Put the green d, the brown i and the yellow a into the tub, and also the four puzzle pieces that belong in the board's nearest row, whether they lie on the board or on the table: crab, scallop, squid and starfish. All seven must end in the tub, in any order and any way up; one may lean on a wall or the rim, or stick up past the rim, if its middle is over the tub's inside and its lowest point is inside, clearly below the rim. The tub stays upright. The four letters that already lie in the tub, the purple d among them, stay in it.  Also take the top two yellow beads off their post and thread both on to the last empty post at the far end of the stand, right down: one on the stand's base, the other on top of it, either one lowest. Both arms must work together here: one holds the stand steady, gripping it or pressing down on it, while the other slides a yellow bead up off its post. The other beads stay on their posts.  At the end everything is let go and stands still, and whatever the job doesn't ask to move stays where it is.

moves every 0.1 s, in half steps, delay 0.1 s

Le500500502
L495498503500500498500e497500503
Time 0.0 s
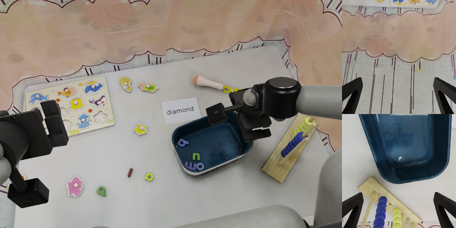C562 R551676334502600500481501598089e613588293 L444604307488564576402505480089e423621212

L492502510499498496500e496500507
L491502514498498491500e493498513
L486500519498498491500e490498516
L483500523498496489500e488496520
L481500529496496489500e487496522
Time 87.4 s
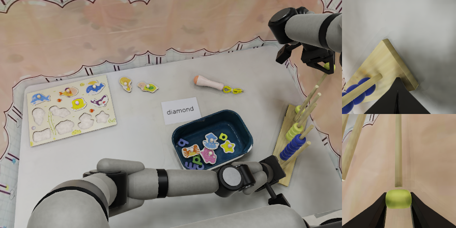C562 R612660371566568467537508592029e575579313 L579714313556580522425560471000e468645285

R503506497 L492510498
R500508498 L492510498
R500512498 L492510498
R502514498 L492510498
R502514498 L492510498
R502516498 L492510498
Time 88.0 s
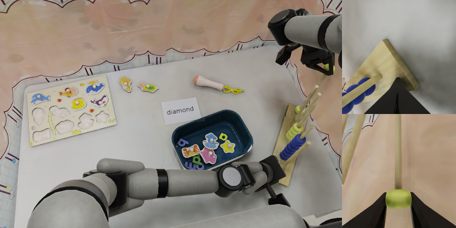C562 R612662370566568467538508592029e575579314 L579714313556580522425560471000e468645285

R502512498 L492510498
R502506500 L492510498
L492510498
L492510498
L492510498
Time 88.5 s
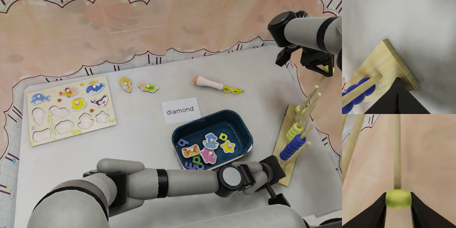C562 R613664370566567467537508592029e575582314 L579714313556580522425560471000e468645285

L492510498
L492510498
L492510498
L492510498
R498516498 L492510498
R499530496 L492510498
R497548495 L492510498
R497558493 L492510498
R498566491498502500490 L492510498
R498570489496504499490 L492510498
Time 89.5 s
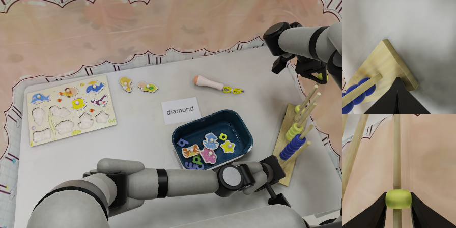C562 R612675370566568467538508592029e573589316 L579714313556580522425560471000e468645285

R500572492 L492510498
R498572491496502499490 L492510498
R498572489 L492510498
R498572491 L492510498
R498574491 L492510498
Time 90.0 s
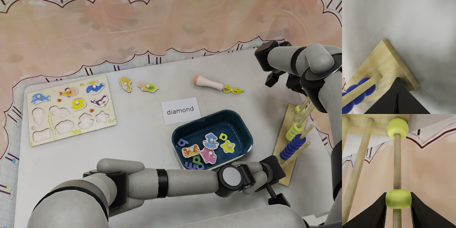C562 R612690368566567465540509591029e569602319 L579714313556580522425560471000e468645285

R498572491 L493510496
R498560491 L492510498
R497548493 L493510496
R497526495498500502514 L493510496
R497510497498500502509 L492510498
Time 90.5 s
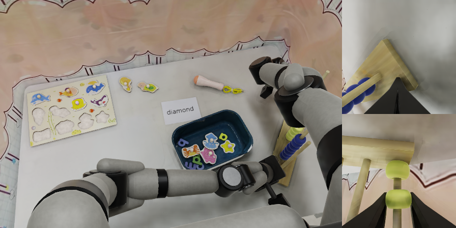C562 R612705367565567464540509591029e563615318 L579714313556580522425560471000e468645285

R500500500498500500508 L493510496
L492510498
Re508496502 L493510496
R497502497e510496502 L492510498
R503500497 L493510496
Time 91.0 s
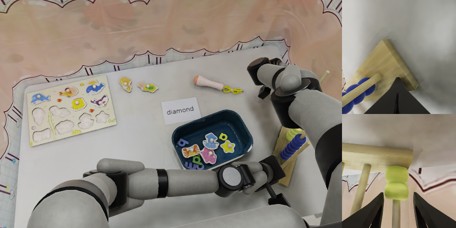C562 R610706368565567465539510592037e562617318 L579714313556580522425560471000e468645285

R513496497 L493510496
R511496498 L493510496
R504500499 L492510498
R500500500 L492510498
R496502499 L493510496
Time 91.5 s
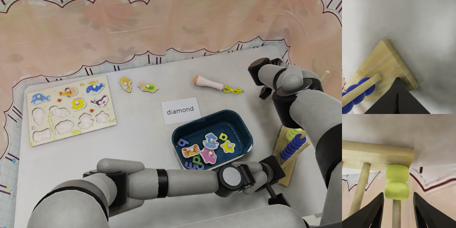C562 R612705367566566464540510591037e562617318 L579714313556580522425560471000e468645285

L493510496
L492510498
L492510498
L493510496
R484490507 L500502500
R469484512 L507494504
R451472520502498500522 L509480506
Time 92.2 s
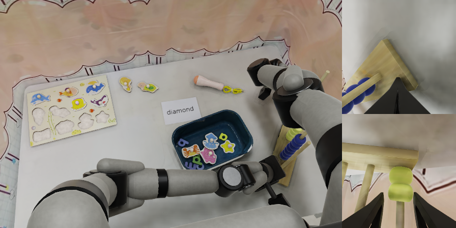C562 R611705367565566463541511591037e562616318 L579714313555580522425559471000e468645286

R437464527502496500522 L508466508
R426452529502496502512 L497440514500500498540
R427444527 L485420521503500497540
R442450522 L470414532505498495530
R457460517 L459422538505496495510
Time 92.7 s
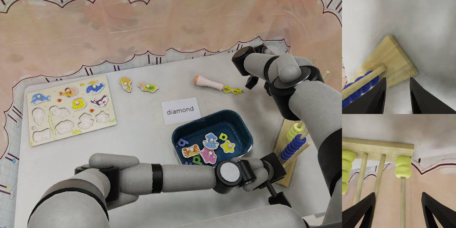C562 R596693373565567464540509591058e559609320 L574705312553582519423557471037e463640287

R476480509 L465440531
R487494503 L478452526
R492500500 L499462516
R494500501 L507472514
R496500501 L514476509
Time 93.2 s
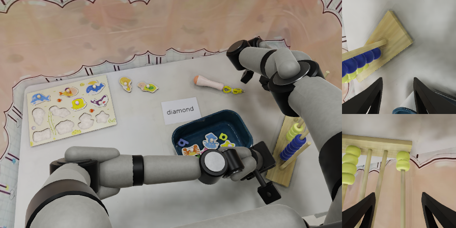C562 R594691373565567465540510591058e558607320 L567699316552583520423556469038e456635288

R496500501 L514476509
R494500501 L514476509
R496500501 L514476509
L513480507
L509488504
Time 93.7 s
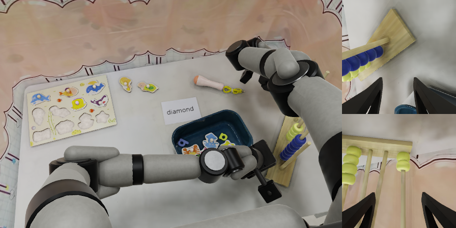C562 R593691373566567465539510591058e558607320 L567698317553582521424557469038e456635288

L505492503
L502496502
L502496500
hold
hold
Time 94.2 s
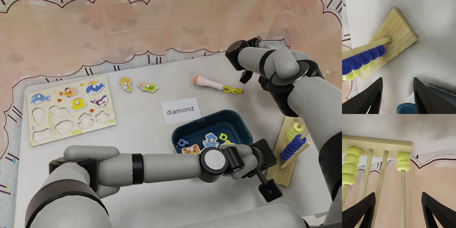C562 R593691373566567465539510591058e558607320 L567697317553582521424557470038e456634288

hold
hold
hold
hold
hold
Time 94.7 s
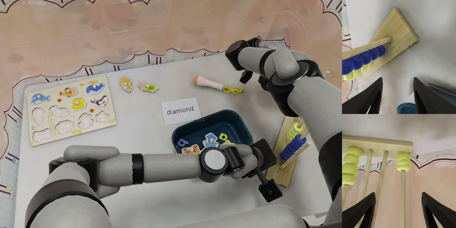C562 R593691373566567465539510591058e557607320 L567697317553582521424557470038e456634288

hold
hold
hold
hold
hold
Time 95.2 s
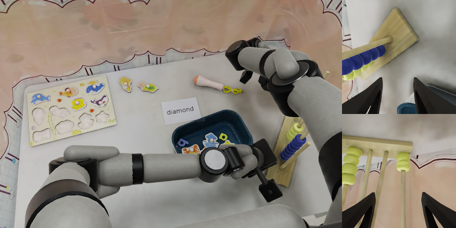C562 R593691373566567465539510591058e557607320 L567697317554582521424558470038e456634288

done
